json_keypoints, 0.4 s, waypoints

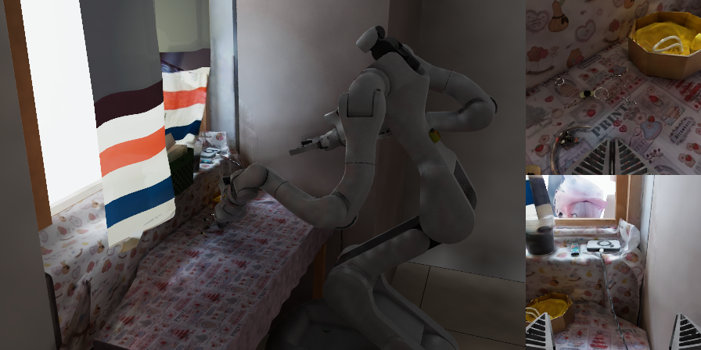R 334 -275 217, 93 -4 -37, -4 -100 1, 119. L 502 69 17, 49 -52 -70, -72 -69 0, 2. Camera -281 1666 847, 34 -87 -34, -93 -36 0
{"right": {"points": [222.4, -270.2, 261.5, 336.7, -206.0, 216.3, 330.8, -344.8, 217.8]}, "left": {"points": [442.6, 131.0, 100.8, 494.2, 61.3, 17.1, 509.8, 76.3, 17.1]}}

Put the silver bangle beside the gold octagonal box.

{"left": {"points": [442.2, 121.6, 149.3, 497.2, 53.1, 66.9, 511.3, 67.4, 66.9]}}
